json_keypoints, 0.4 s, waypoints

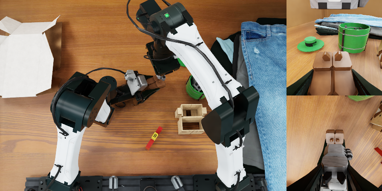R 355 -40 174, 0 -1 -100, -93 -36 0, 32. L 351 -28 50, 34 -94 -10, -94 -34 1, 48. Camera 29 35 866, 32 -3 -95, -1 -100 2
{"right": {"points": [354.2, -39.2, 293.5, 379.0, -31.0, 173.5, 330.1, -50.0, 173.6]}, "left": {"points": [310.3, 84.7, 62.4, 318.9, -39.2, 50.4, 383.0, -15.9, 50.0]}}

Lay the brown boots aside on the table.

{"right": {"points": [354.0, -66.5, 311.2, 376.0, -53.2, 191.8, 338.8, -79.9, 190.8]}, "left": {"points": [309.8, 84.7, 62.4, 323.2, -37.4, 50.5, 377.4, -17.8, 50.1]}}
